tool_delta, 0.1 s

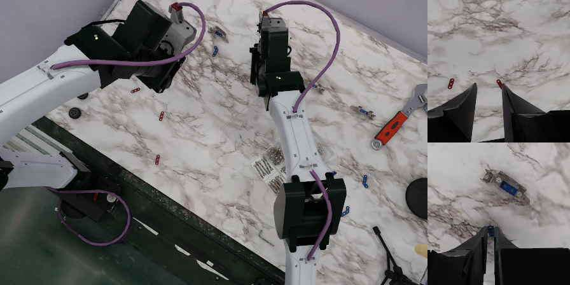R 124 736 343, -2 76 65, 100 2 1, 8. L -125 647 282, 31 89 34, 74 0 -68, 29. Camera 770, -1 98 19, 100 1 0

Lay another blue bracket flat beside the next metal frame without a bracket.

R500503503499501500492 L500500500500500500501
